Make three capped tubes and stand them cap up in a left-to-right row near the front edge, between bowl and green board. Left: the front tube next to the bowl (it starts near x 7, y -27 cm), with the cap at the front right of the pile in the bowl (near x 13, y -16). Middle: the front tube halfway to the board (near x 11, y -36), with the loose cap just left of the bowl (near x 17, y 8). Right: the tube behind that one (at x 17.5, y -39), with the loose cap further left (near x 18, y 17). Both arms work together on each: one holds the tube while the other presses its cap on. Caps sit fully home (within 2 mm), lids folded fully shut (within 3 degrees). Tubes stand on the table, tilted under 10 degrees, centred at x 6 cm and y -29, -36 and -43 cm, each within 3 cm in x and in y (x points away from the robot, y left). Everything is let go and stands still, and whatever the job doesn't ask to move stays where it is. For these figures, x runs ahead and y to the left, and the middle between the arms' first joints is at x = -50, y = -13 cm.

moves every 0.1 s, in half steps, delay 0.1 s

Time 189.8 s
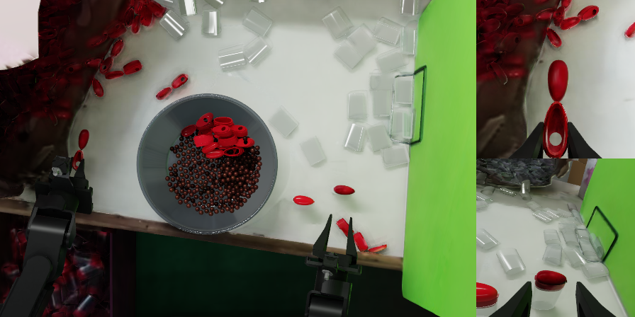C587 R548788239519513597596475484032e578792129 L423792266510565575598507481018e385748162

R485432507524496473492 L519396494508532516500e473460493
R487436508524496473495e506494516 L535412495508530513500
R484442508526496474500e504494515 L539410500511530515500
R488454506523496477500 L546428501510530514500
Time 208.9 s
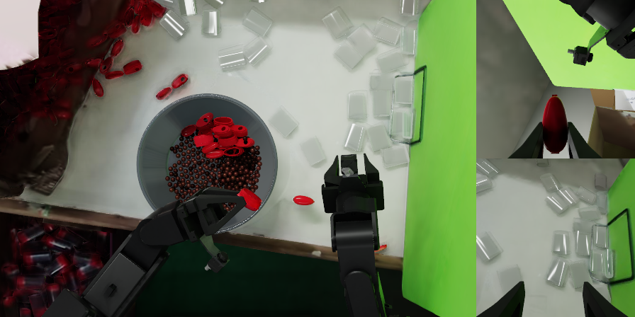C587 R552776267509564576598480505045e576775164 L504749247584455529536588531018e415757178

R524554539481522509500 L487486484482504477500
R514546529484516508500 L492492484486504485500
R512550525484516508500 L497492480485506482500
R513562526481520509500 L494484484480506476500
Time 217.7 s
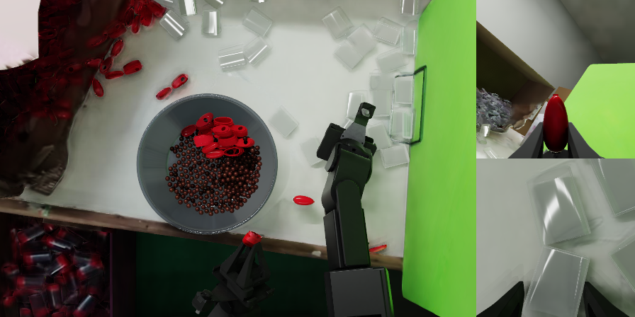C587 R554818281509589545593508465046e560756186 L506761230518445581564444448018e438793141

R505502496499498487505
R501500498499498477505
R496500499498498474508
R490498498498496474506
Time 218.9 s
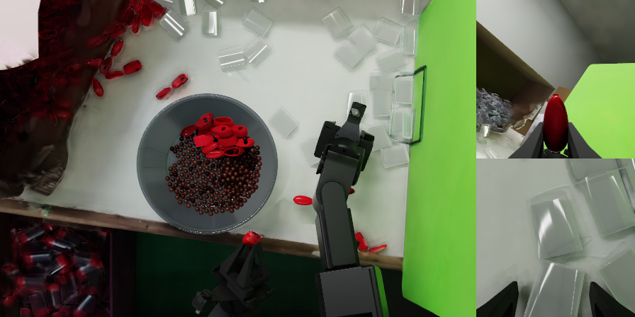C587 R557817283525583551594492468055e558755187 L506761230518445581564444448018e438793141

R520506489494504498495
R522506489494506501493
R521504491494506501500
R519504494
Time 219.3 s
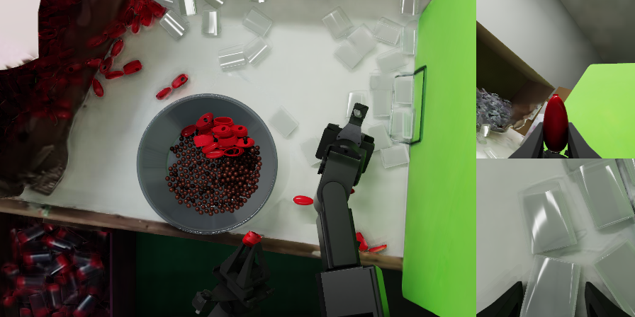C587 R558818282525584548594491467047e558755187 L506761230518445581564444448018e438793141

R515502496
R515502496
R515502496
R515502496
R517504497
R517502497
R515502496
R516502499
R517502497
R515502496
R516502499
R517504497
R515502496
R515502496
R514502498
R517502497
R515504496
R514502498
R514502498
R514502498
R514502498
R514502498
R516502499
R511502498
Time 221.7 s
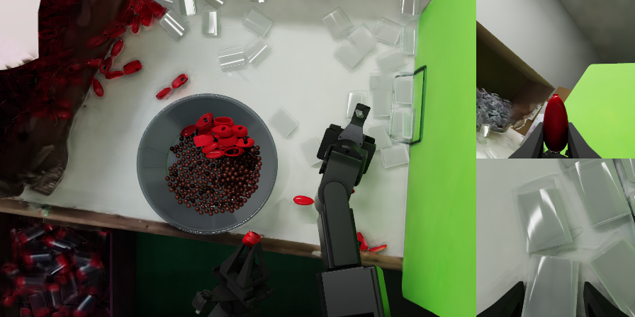C587 R559818281525585547594491466046e559755187 L506761230518445581564444448018e438793141

R502502497
hold
hold
R495500504501498498505 L499500502
R487498505501498498505 L498498503
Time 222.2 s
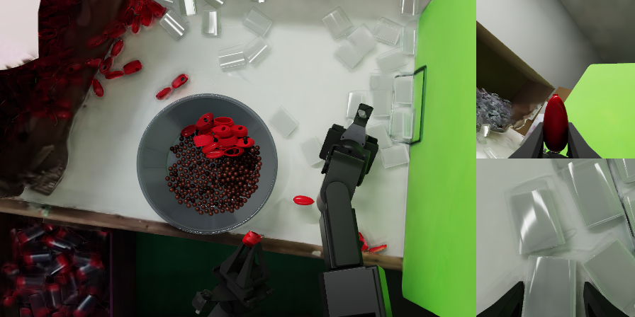C587 R560818281526585547593491465047e559755187 L506761230518445581564444448018e438793141

R488500506501498498500
R489500509504498498500 L496498502
R489500509
R487502508503498500500
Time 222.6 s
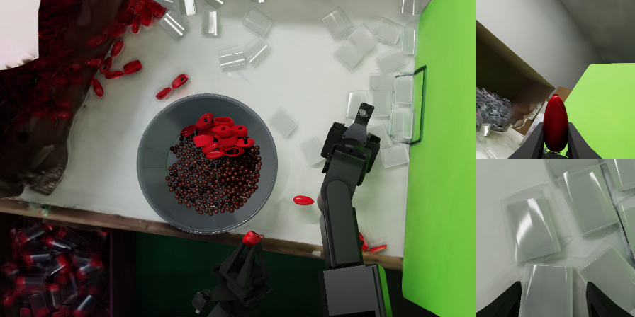C587 R561817283528583549593490465050e559754188 L506761230518445582564444448018e438793141

R487502505502498501481
R484504498499498502481
R484500501499498502492
R484500501500498503495
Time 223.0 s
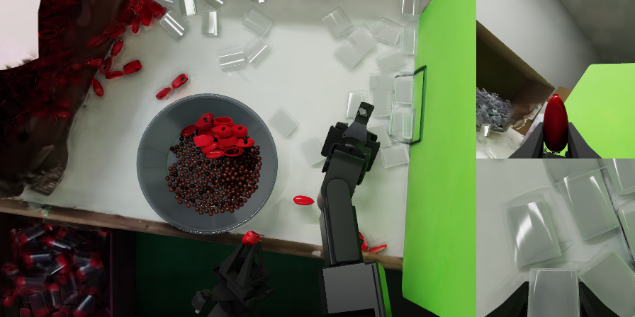C587 R561818283528582550593490465037e558753188 L506761230518445582564444448018e438793141

R484500501500498503495
R484500501499498502495
R486498502502498501505
R484500501
R486500502
R487502501
R492484497
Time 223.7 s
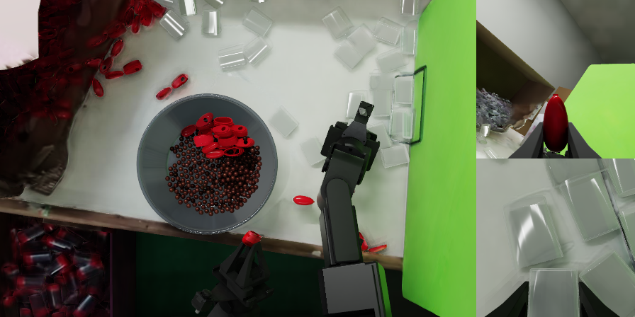C587 R561817284528582550593490465037e558753188 L506761230518445582564444448018e438793141

R495462497498500499500
R495436504510504500500 Le492494511
R490422508515506503500 Le492494511
R481444509513500502500
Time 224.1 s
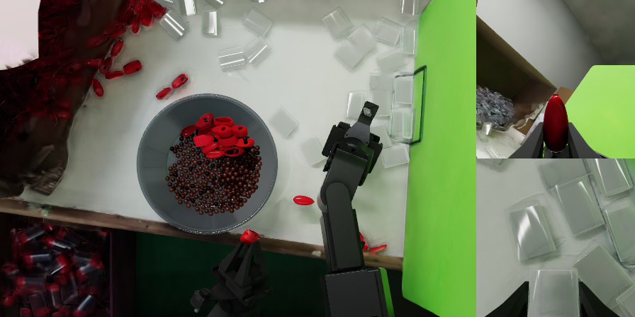C587 R561810282528583548592492461037e560756186 L506761231517446582564442449018e438793141

R475446507517504504500
R474440499517510507500
R466432500519510511500
R464428499521508512500
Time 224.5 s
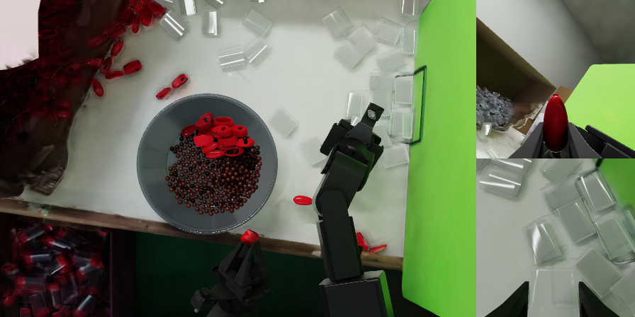C587 R559798283529579554589500454037e561759184 L506761231518446582564443449018e437793142

R462426495521508512500
R457434492520506514500
R448438488520502517500
R447438482520500517500
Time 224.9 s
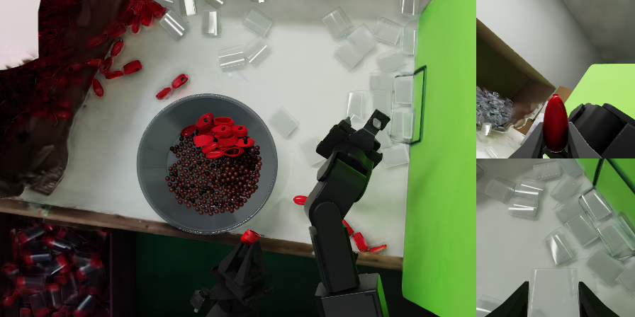C587 R554784282527574562584514448037e560762182 L506761231518446582564443448018e437792142

R446442479518498515500 Le493496510
R441446476519494518500 Le493494510
R436446472521492519500
R435450467519492521500
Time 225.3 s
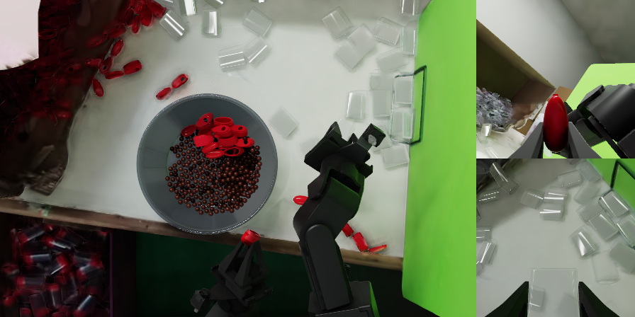C587 R546773278519568571582529451037e558766179 L506761231518445582564444448018e436792143

R453470479512492514500
R455468478512492514500
R449462471515492518500
R434454466517490522500
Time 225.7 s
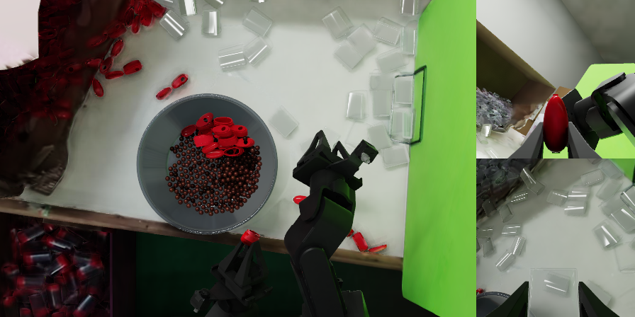C587 R538766274509563577581541457037e556770176 L506761231518445582564444448018e436792143

R451468475511492515500e489510492
R457468474512494514500e492510490
R456460469516494512500
R444460465518490515500
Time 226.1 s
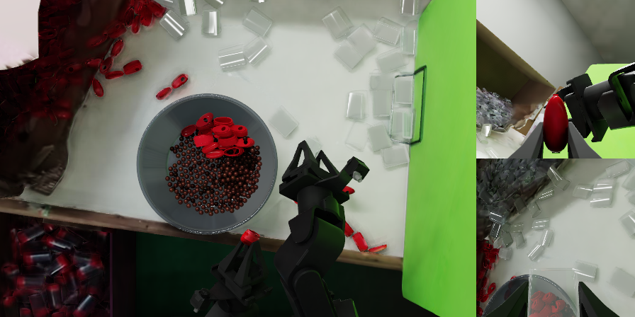C587 R530759269500556583576554464037e553773174 L506761231518445582564444448018e436792143

R434464458519488518500
R436468452518486520500
R453476462513490516500e493516483
R465480466511492515500e500514483 L503498502
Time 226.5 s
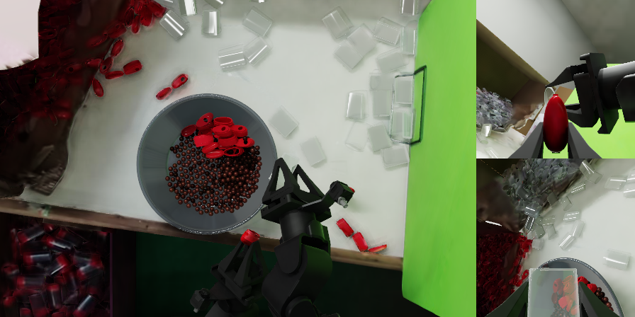C587 R519753262487546588571566476037e548778169 L506761231518445582564444448018e436792144

R468480465514492508500 L504498505
R464490460512492511500 L505498506500500503500e498492516
R470500474504492508500 L504498508e496492517
R476496478505494506500e509506491 L504496508
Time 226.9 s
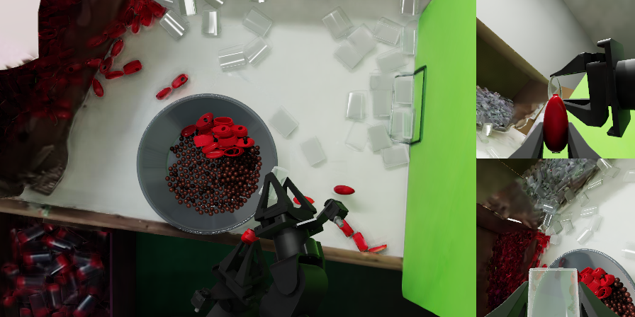C587 R515750256481538590567572484037e548781165 L506760231518445582564443448018e436791144

R479496478505494506500e516506492 L496504509
R483496476507494500500 L496504509
R483502478505496503500 L496502509
R481504479504494505500 L496502509
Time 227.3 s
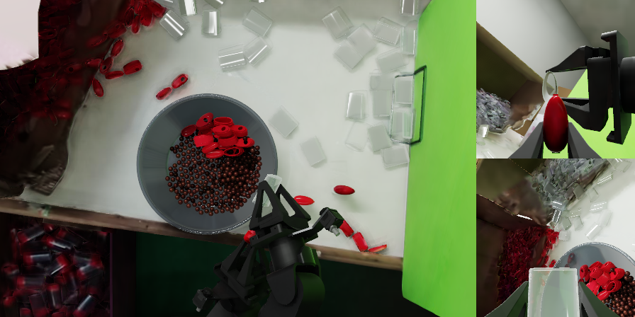C587 R513750253478534591565575488037e549782163 L507759231518445581564444448018e436791146

R479502481504494505500e510508490 L496504509
R484500484502496504500e513502495 L496504509
R491498489 L499504512
R496498495 L500504514500498503500
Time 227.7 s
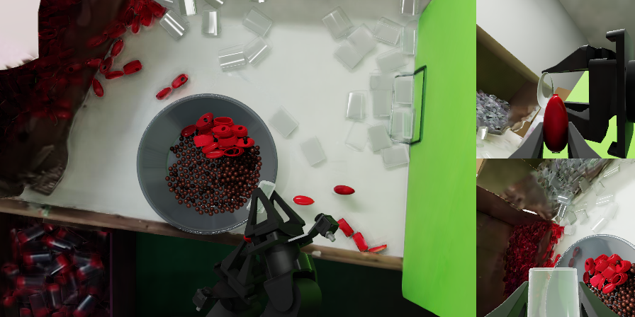C587 R510750251474533591563577490037e550783162 L507758232518444581564444447018e436791146

R492498494 L501504513
R492500494 L501506508
R492500494 L501506506
R492498494 L501506506
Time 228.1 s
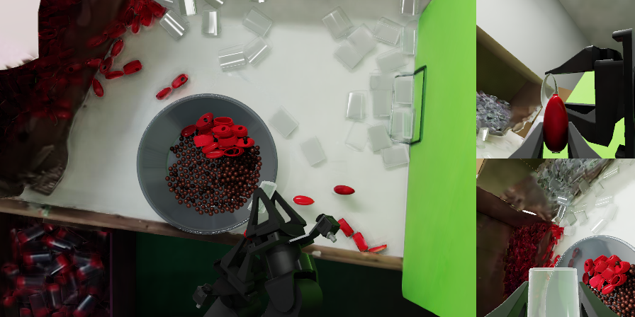C587 R511750251474532591563577491037e551783162 L507758233518444581565445447018e436790147

R492500494 L502506504
R492498494 L502506504
R492500494 L499506504
R492500494 L499506504
R492498494 L502504504
R492500494 L502504504
R492500494 L502504504
R492500494 L500504503
R492500494 L500504503
R492498494 L500504503
R493500495 L500504503
R495502497 L500504503
R497502498 L500504503
R497502498
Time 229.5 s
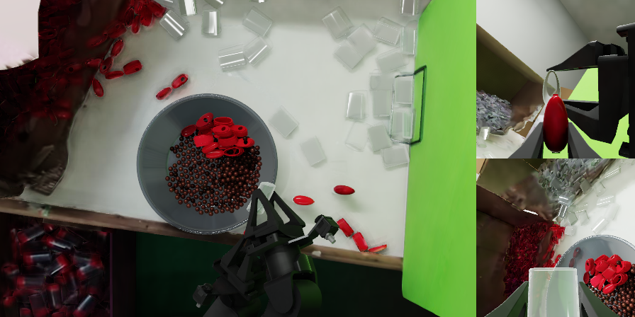C587 R510750251474532591563577491037e550783162 L507759233519445581565445448018e436790147

R497502498
hold
hold
hold
hold
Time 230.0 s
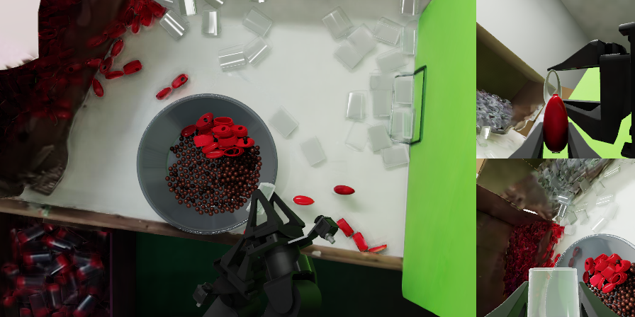C587 R510750250474532591563577491037e550783162 L507759233519445581565445448018e436790147

hold
L499492504500498500490
L496486509503496500490
L498480510
L501482513500498500490
L499484512
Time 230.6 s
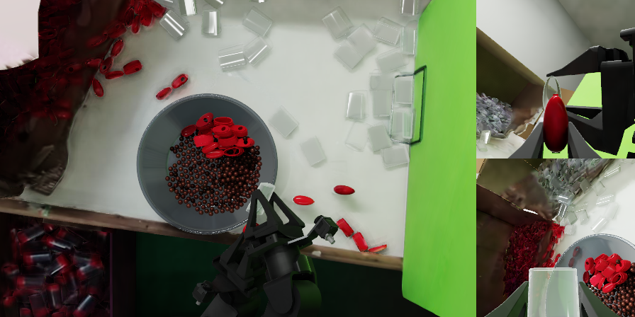C587 R510750250474532591563577491037e550783161 L506758235518444581566446448018e436789149

L499480512501498498490
L500484507
L500490503
hold
